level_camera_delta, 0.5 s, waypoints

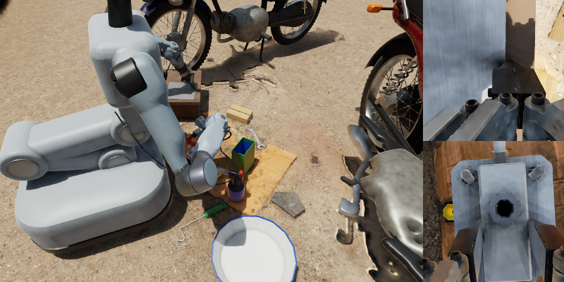R -66 987 898, -29 92 27, 69 0 73, 36. L -104 928 1395, 44 90 -2, 89 -44 -6, 0. Camera 1109, 0 71 71, 100 0 0

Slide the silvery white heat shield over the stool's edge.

R501500500501500501464 L466504502500500501500
